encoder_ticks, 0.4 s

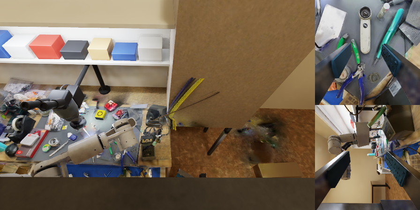R joints -124 82 82 -77 124 65 -55, 219 -97 179, 51 86 0, 1 -1 -100, 60. L joints -107 -100 151 -71 12 93 -100, 449 219 91, 30 24 -92, 63 -78 0, 51. Torso joints 368. Base. Camera 60 1 882, 61 0 -79, 0 -100 0
640,2984,2980,1172,3459,2782,1419,60,833,906,3771,1237,2190,3101,911,51,368,0,0,2048

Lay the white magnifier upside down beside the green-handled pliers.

640,2984,2980,1172,3459,2782,1419,60,850,888,3765,1230,2227,3119,915,52,368,0,0,2048
